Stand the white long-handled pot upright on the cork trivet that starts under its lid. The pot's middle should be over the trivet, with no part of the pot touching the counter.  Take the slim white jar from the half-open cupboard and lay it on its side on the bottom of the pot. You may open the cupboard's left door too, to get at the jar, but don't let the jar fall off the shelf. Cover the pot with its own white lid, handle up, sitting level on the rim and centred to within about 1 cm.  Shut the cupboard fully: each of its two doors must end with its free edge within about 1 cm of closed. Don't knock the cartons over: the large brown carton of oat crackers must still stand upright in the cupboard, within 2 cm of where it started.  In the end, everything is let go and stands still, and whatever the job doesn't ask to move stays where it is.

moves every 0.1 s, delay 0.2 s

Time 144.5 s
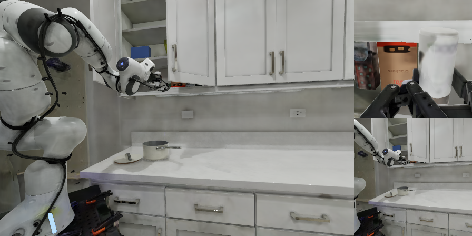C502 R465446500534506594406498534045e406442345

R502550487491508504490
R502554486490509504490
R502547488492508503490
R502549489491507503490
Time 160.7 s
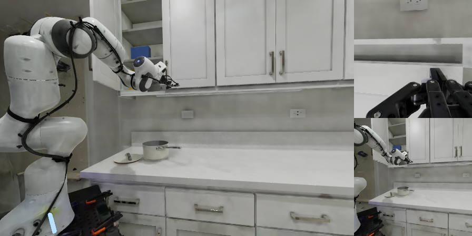C502 R483450518538522590408499539000e409437366

R498493506
R499495504
R499497502
hold
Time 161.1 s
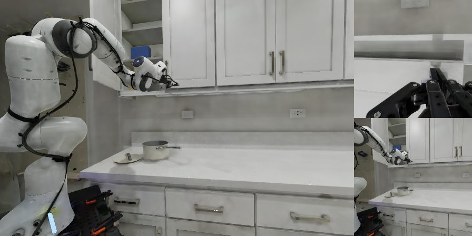C502 R483448519539521590408499540000e408437367

hold
R500500498
R500500497
R500500498
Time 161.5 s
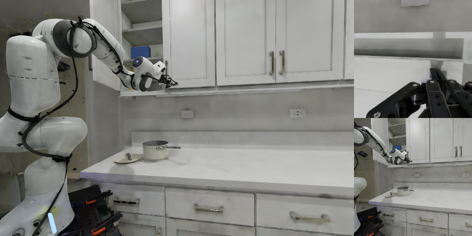C502 R483448520540520589409500541000e407436369

R499500498
R498501499
R498501499
R498502500
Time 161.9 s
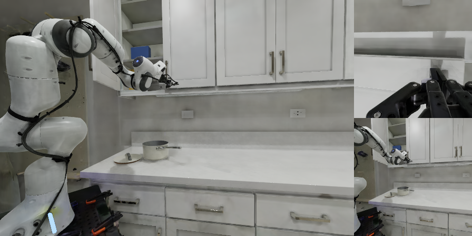C502 R483447520541520589409500541000e407436369

R499503500
R499503500
R499503500
R499503500
R499502500
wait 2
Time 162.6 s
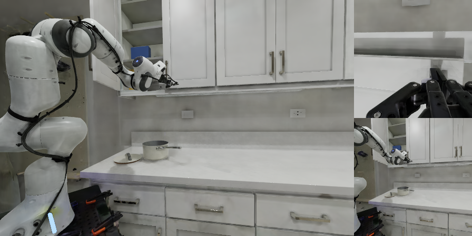C502 R483447520540520589409500541000e407436369

hold
hold
hold
hold
